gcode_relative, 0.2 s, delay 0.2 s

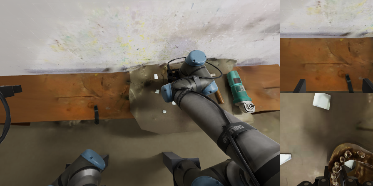R 519 -295 36, 0 0 -100, 100 -1 0, 18. L 375 355 423, 50 0 -87, 1 -100 0, 87. Camera 240 -38 736, 33 -2 -95, -4 -100 1

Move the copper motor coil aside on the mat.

T1 G91 G1 X-0.1 Y-0.1 Z4.3 A0.0 B0.0 C0.0 S0.0
T2 G91 G1 X0.0 Y0.0 Z0.0 A0.0 B0.0 C0.0 S87.6
